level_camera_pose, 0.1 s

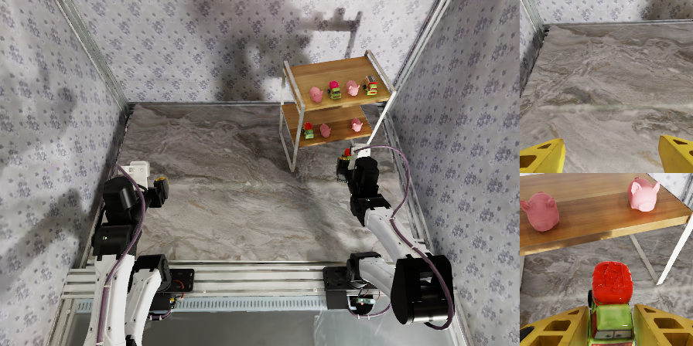R 294 790 515, 5 42 91, 100 1 -6, 29. L -317 721 398, -4 49 87, 100 1 4, 59. Camera 959, 0 86 51, 100 0 0
R573698379505542591600501494029 L421680350496549587600501504059

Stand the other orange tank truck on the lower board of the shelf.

R575684387484531594599500517022 L421680350496550587600501504060
